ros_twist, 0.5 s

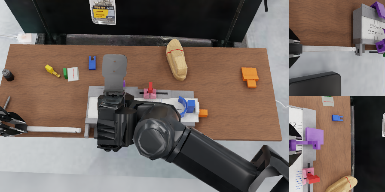R 474 53 207, 62 2 -79, 3 -100 -1, 19. L 408 328 135, 1 -64 -77, -100 -2 0, 18. Camera 144 -27 936, 42 2 -91, 5 -100 0

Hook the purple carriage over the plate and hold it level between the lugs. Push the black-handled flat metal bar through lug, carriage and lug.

right_twist: {linear: {x: -0.011, y: 0.001, z: 0.000}, angular: {x: 0.01, y: 0.00, z: 0.00}}
right_gripper: {position: 0.000}
left_twist: {linear: {x: 0.000, y: 0.000, z: 0.000}, angular: {x: 0.00, y: 0.00, z: 0.00}}
left_gripper: {position: 0.000}
